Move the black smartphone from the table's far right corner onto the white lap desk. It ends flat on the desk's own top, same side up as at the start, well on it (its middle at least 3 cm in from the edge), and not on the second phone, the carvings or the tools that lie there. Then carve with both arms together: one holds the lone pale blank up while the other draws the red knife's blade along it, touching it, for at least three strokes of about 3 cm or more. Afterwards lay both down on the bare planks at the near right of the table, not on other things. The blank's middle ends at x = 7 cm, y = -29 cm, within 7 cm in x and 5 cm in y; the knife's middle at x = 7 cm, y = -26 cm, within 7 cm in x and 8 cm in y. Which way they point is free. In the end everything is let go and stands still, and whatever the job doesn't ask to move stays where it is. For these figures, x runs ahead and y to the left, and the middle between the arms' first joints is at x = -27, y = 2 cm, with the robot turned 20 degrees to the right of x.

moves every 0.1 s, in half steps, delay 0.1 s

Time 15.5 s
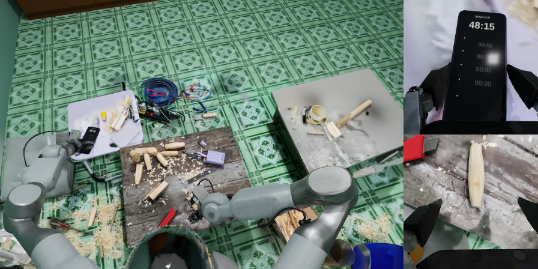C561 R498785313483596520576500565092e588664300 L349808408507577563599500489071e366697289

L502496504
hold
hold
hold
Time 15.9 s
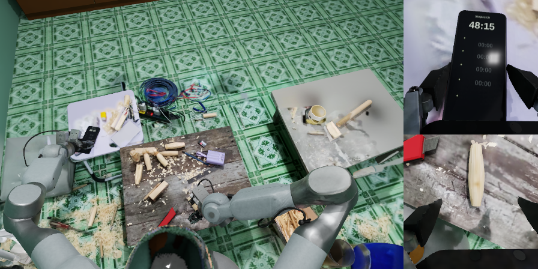C561 R498785313483596520576500565092e588664300 L349807409507577564599500489071e366697289

hold
L500500502500502500517
L500500500500502500517
L498502498500500502515
L498504496498500502507
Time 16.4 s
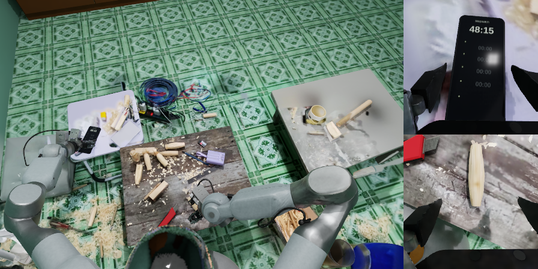C561 R498785313483596520576500565092e588664300 L349807409508576564599500489083e366697290

L502502496
hold
L498502498
L498502498
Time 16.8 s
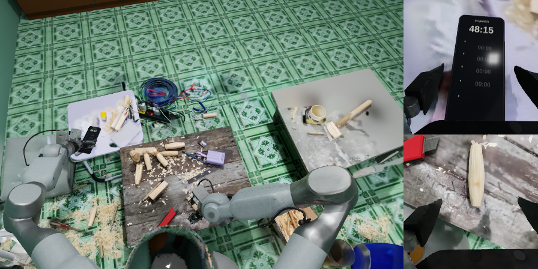C561 R498785313483596520576500565092e588664300 L349807409507577564599500488087e366697289

L505470492
L515438485
L544420468502504498500
L572426450502510496500
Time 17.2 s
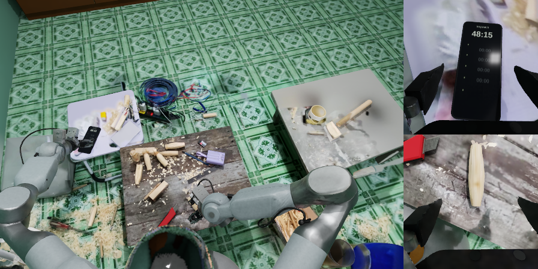C561 R498785313483596520576500565092e588664300 L349798407506577564599502489087e361691284

L586438443502512496500
L582442447502512496500
L576454452502510496500
L563460459502508498500e479496442
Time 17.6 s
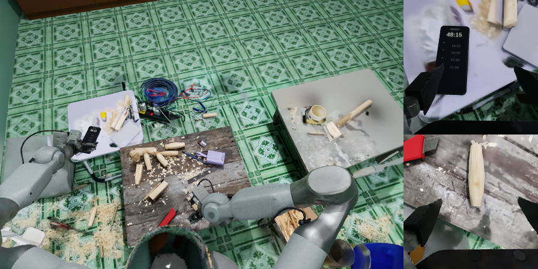C561 R498785313483596520576500565092e588664300 L362786396511576564599501483087e352682269

L561468459502508498500e484500447
L559468459502506498500
L560478453500508498500
L563476457502510498500
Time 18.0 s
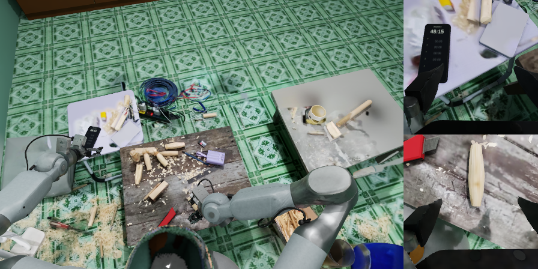C561 R498785313483596520576500565092e588664300 L372780386514576564598500479087e349681258

L559484457502508498500
L559488455502508498500
L561492455502508500500
L560498453502508500500
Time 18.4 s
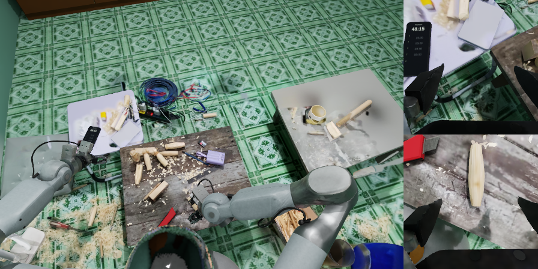C561 R498785313483596520576500565092e588664300 L383778377517575564597500474087e347680251

L562504451502508498500
L556506449500508498500
L556506449500508498500
L558504451502506500500
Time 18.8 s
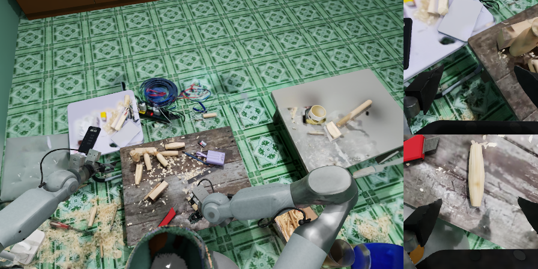C561 R498785313483596520576500565092e588664300 L394778368521574564595500469087e347679245

L558506449500506500500
L560506449500508498500
L556506451500508498500
L556506449500508498500
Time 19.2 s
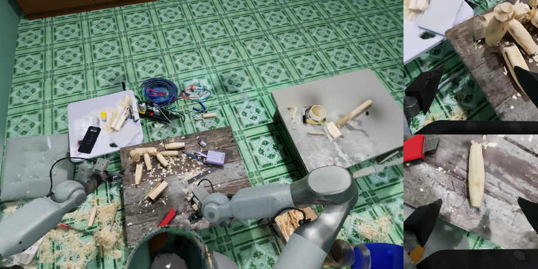C561 R498785313483596520576500565092e588664300 L405779358524574563594500465087e346679242

L556504449502508498500
L556506449500508500500
L558506449500508500500
L558504449502506498500
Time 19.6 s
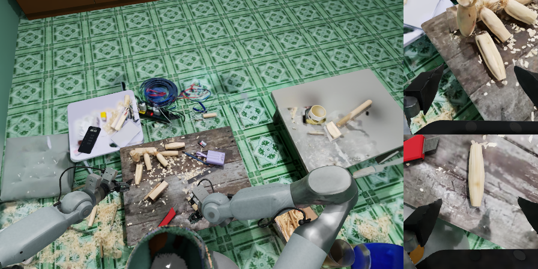C561 R498785313483596520576500565092e588664300 L415780349527573563592500460087e346678240

L556506447500506498500
L556506447500508498500
L556504451500508498500
L556506449500506498500
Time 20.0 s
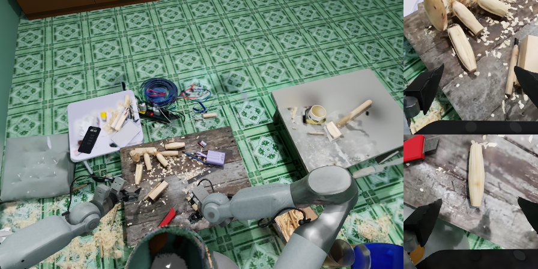C561 R498785313483596520576500565092e588664300 L426781339530572562590500456087e346678239

L560502451500508498500
L560504447500508498500
L558504449502508500500
L558506447500508498500
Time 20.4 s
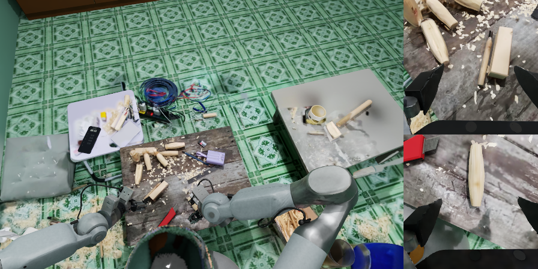C561 R498785313483596520576500565092e588664300 L436782330533572561588501452087e346679242

L560504449500508498500
L556506449500508498500
L560504447500508498500
L556506447500506498500
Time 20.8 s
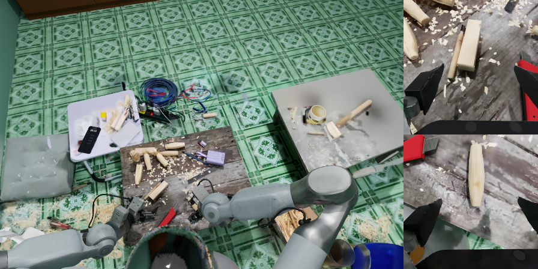C561 R498785313483596520576500565092e588664300 L447783320536571560585501448087e347681247

L537502467e503522510
L530504471498504500500e502524502
L530500475500504500500
L539500467500506498500
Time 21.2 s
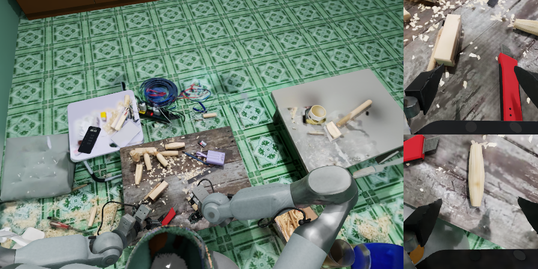C561 R498785313483596520576500565092e588664300 L454784313538571559584501445087e348685251

L523498484
L519500482
L519502484500502498500
L521502482
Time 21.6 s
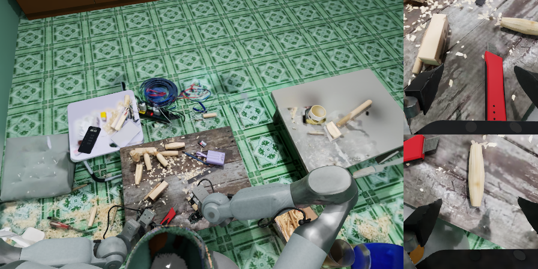C561 R498785313483596520576500565092e588664300 L459784309540571558582501443087e348688254

L515500487
L515500487500502500500
L515500487
L513502487
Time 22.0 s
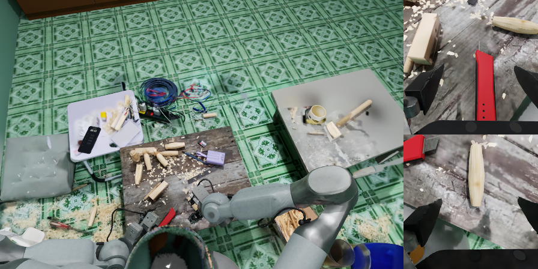C561 R498785313483596520576500565092e588664300 L461784307540571558582500443087e349691256

L513500489500502500500
L509500493
L506500496
hold
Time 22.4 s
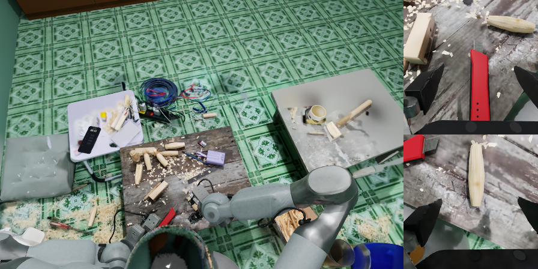C561 R498785313483596520576500565092e588664300 L463784305541571558581501442087e350692258

hold
hold
R498518500500500500460 L504520498500502498464
R498534500500500500460 L504538498500502498464
R500540498498500498466 L498546500500500502472
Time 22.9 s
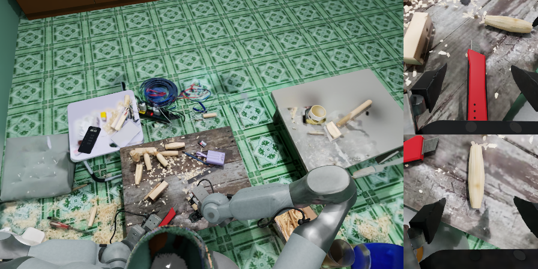C561 R498787313483596521576499565075e587665300 L464786305542570558581500441071e350694259

R502524498498500498485 L498526500500500502490
R500518500500500500495 L498520500
R500520500 L498520502
R500522498 L498524500
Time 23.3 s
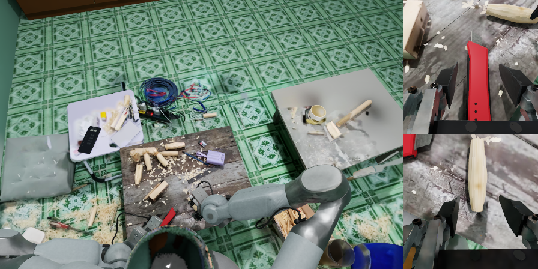C561 R498792313483596520576499565051e586668302 L464792305542570558581500441052e352697261

R500518500 L500520500
R500516500 L500518500
R500516498 L498516502
R500516498 L498516502
